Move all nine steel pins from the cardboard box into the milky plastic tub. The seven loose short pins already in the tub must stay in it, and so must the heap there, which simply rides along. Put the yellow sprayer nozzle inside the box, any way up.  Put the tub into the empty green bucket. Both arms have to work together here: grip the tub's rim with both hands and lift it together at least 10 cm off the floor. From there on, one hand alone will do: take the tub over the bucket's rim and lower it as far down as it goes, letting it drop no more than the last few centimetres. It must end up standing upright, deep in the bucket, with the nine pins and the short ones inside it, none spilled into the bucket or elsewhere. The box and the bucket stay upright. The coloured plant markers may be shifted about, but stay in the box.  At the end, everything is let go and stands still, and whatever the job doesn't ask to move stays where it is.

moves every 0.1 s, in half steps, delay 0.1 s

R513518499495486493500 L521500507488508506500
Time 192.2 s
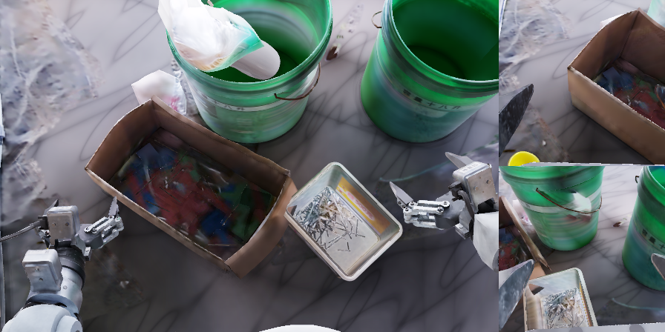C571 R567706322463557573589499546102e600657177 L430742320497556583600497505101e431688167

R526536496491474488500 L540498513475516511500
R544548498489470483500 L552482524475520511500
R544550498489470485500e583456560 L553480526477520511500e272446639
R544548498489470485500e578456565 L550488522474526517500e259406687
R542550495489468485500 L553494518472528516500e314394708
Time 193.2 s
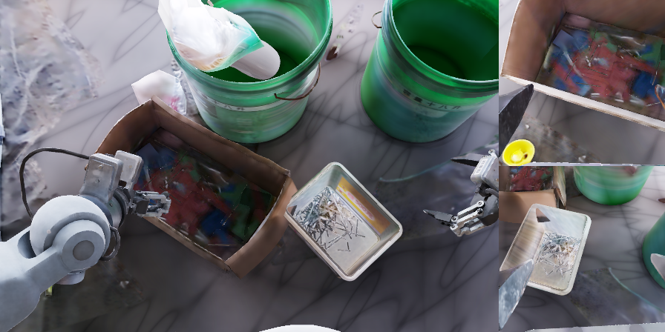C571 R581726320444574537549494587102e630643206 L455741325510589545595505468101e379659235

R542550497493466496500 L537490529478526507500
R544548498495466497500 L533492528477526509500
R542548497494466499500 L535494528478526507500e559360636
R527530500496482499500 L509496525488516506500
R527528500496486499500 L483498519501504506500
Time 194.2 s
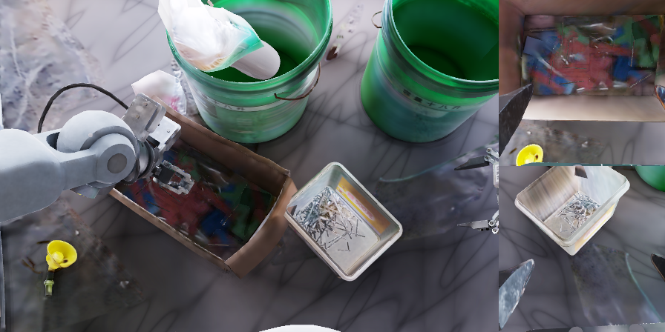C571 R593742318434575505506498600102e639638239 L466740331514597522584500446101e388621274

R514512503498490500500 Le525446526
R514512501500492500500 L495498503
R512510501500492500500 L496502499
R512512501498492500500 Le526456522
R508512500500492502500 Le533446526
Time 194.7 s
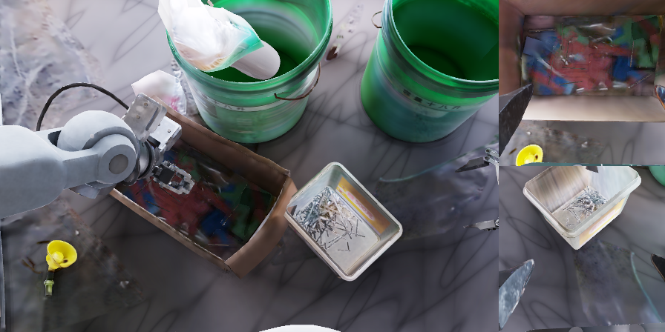C571 R596745318434575498497499600102e638639245 L466740330515596522584499446101e390616277

R506510501 L495498505
R504506501e500498510
Re502492511 Le514480509
Le514478509
L497498503
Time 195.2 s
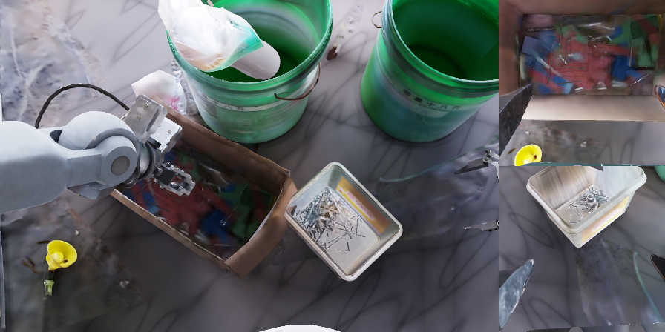C571 R597747317433574496494500600102e638641247 L466740330514597522584500446101e393610280

hold
hold
hold
hold
hold
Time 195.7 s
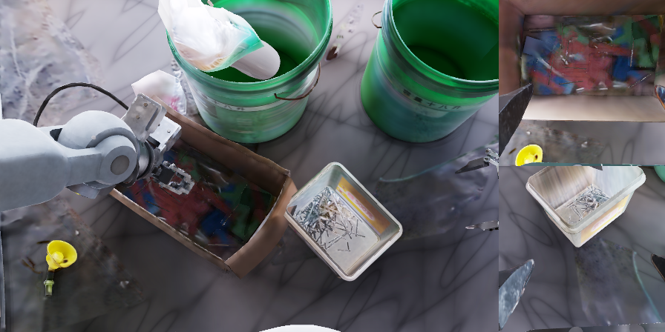C571 R597747318433574497494499600102e638641247 L466740331514596522584500446101e394609280

hold
hold
R470502504497506495460 L477504485498494502460
R441504505494514490460 L453508471496490501460
R420500498492514490460 L439512462494490501460
R442500493495508495460 L459508472496494501461e489478485
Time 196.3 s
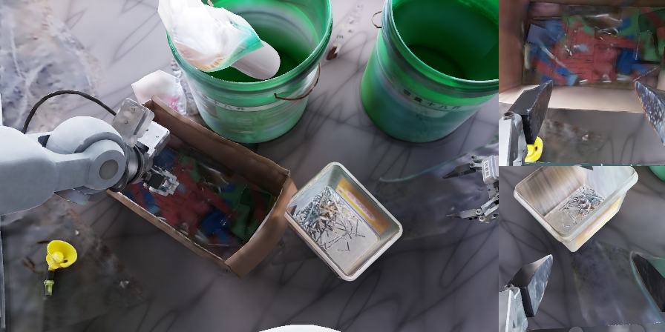C571 R590747320437577500503502600066e638638246 L460741328513597521587499450066e391608277

R442500495495508495460 L461508471494492501473e492476488
R436504500494514490462 L450508466494488501485
R420498500494514490477 L437510459492484500500
R443498497495508493490 L460506470494490501500
R441498497495508495500 L461506473496490501500e492484488
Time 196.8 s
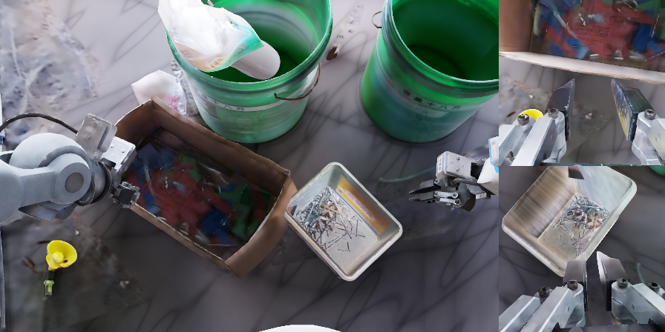C571 R575748320443582504516507599011e639636246 L448743320511598517591497459033e386605271

R434502501494514490500 L452508467493486503500e489484483
R416498501496516491500 L437512459491482504500
R434498500497510495500 L459508472494488501500
R434498500497510497500 L461512471494490501500
R431502505495516493500 L454516467493486503500e489494483
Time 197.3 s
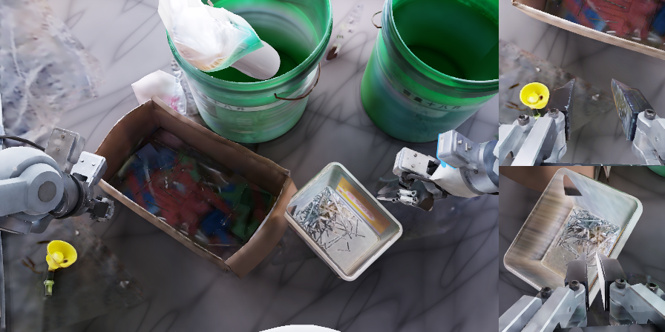C571 R562749321451587506529509595010e637642247 L437745313508599513595496470033e382603266

R414498501495516493500 L441522460493484503500e488496481
R436496502499510496500 L458514476495490503500
R436494504498510498500 L460522477496490501500
R431500505497516493500e500464582 L456532476496490501500
R414498501499518496500 L445542463493488503500
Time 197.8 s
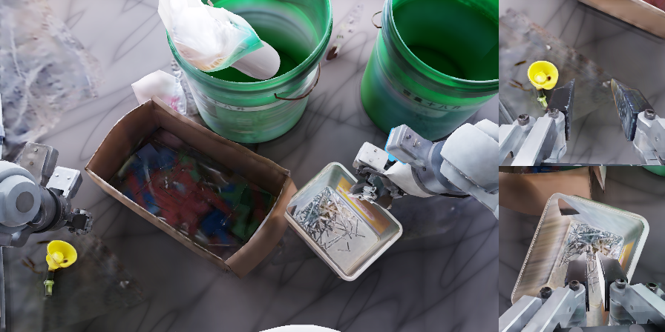C571 R546749323458590510543510590010e633651251 L426750306505599509598496480033e379603263

R455504498498512489500e499426606 L465528476495492503500
R452506493496514489500e482448605 L466530478498492502500
R438504500499516487500 L461538475498490502500
R424500501498516489500e453486608 L449548464493488503500e493520494
R437498498499508494500e462498576 L466532476496494501500
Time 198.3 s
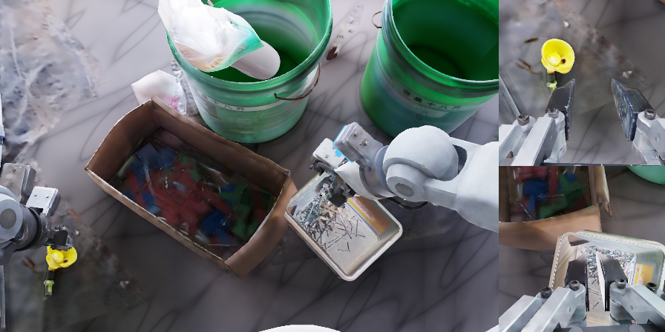C571 R532750324466593515559509581010e630641275 L415759300503600506599497489033e377608260

R440500503501508494500 L464532478498494502500
R434508503500516492500 L461540475498490502500
R416508501497514493500 L449548464495488503500
R444506502499508496500 L466532476495492503500
R449516507500508498500 L464532478495494503500
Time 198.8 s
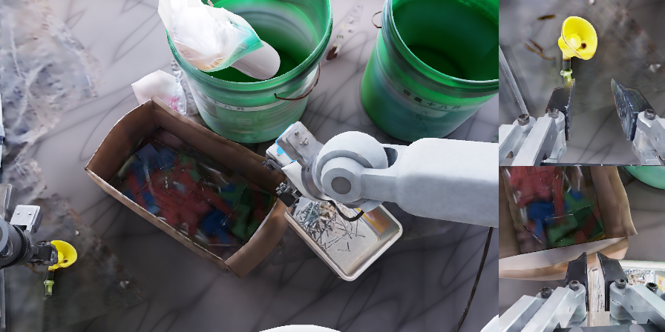C571 R517752325474595517568505573010e618646290 L407767294502600503600498496033e376612259

R442530511499512496500e434522557 L459538474496492501500
R428536508499512496500e418524565 L450546468496490501500
R457524511501506496500 L463532475497492503500
R463534508500506498500 L484514488
R460548514501508496500e439518535 L498504498e496506491
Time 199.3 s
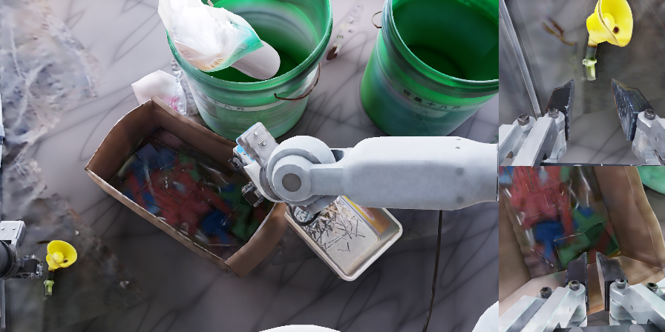C571 R504758328480596520576503565010e603653302 L397776288500600500600500502033e375618258

R449558507498506498500e428520539 Le494506490
R469540509
R473542510498502498500
R465554510498504498500
R459560507e437524516
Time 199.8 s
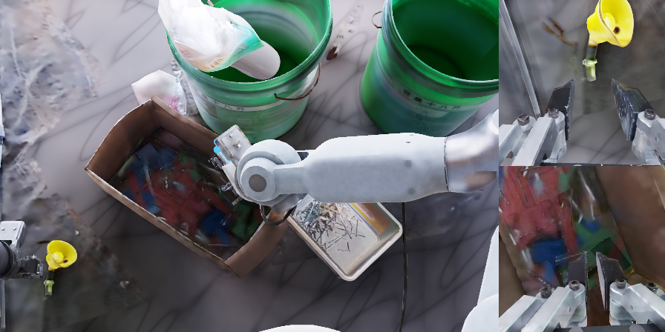C571 R497769331483596521579501562010e592657307 L397776288500600500600500503033e375618257

R472546504500502498500e451510516
R480538508500502498500
R475532509
R477532503500502500500
R479528501
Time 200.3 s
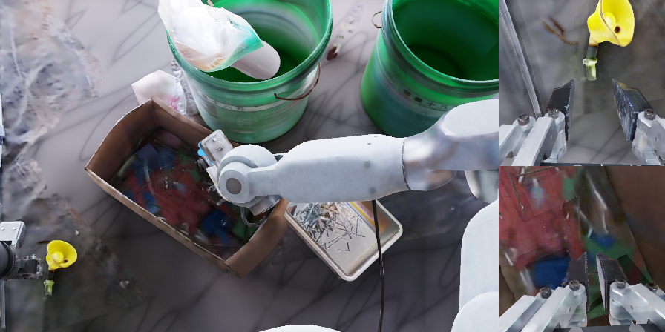C571 R490780334484596521580500559010e581662310 L397776288500600500600500503033e375619257

R482522498e469502509
R485516501500500500500e473496512
R487512501
R485510501
R486510499500500500500
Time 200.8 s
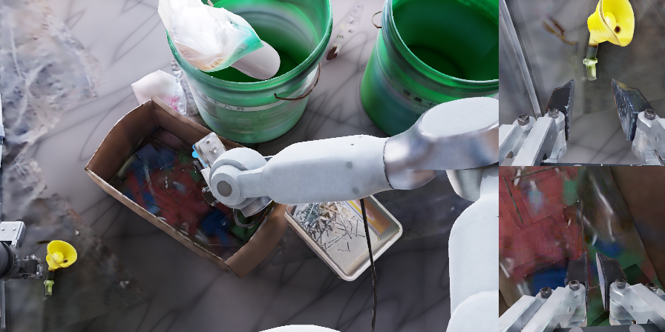C571 R487785335485596522581500558010e575663311 L397776288500600500600500503033e374619257

R484512496
R487512495
R489506493e484496507
R491502494e488494508
R490498498
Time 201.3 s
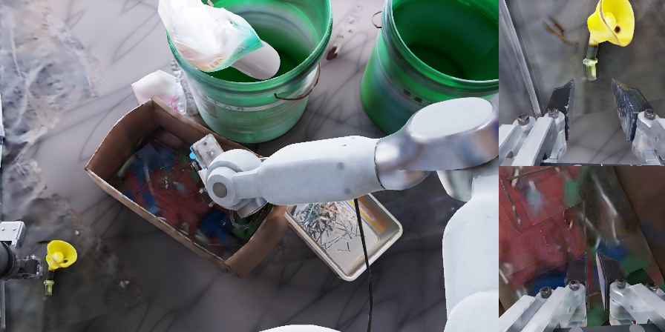C571 R486788335486597522582499557010e572664311 L397776288500600500600500503033e374619257

R491498496
R491500494
R493500496
R495500497
hold
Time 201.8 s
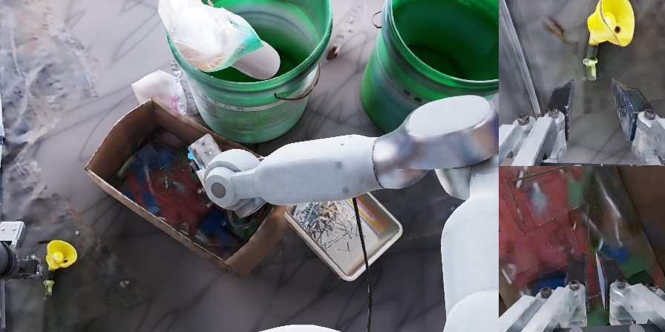C571 R485787335485596522581500558010e571664312 L397776288500600500600500503033e374619257

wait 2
R491512512500502500500
R485522523
R486522526
R494512519
R497514512
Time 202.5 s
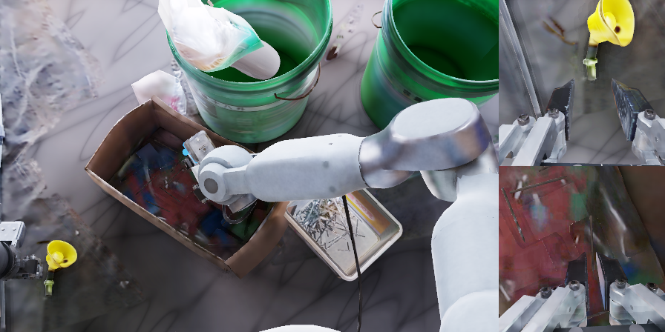C571 R482791338485596522582500558010e567665311 L397776288500600500600500503033e374619257

R497518505
R499518504
R501516504
R501512504
R501512504
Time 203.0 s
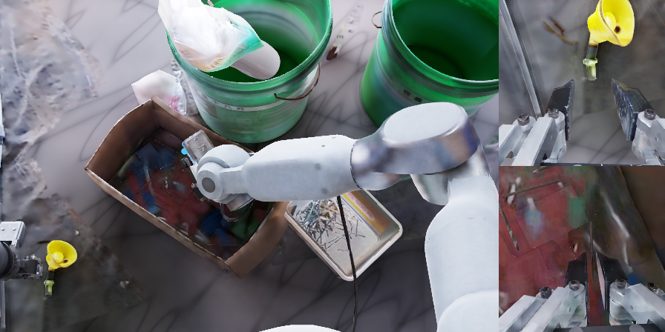C571 R481794340485596522582500558010e564667311 L397776288500600500600500503033e374619257

R500512502e487500503
R500514502e485500503
R501508504
R501504504
R501504504
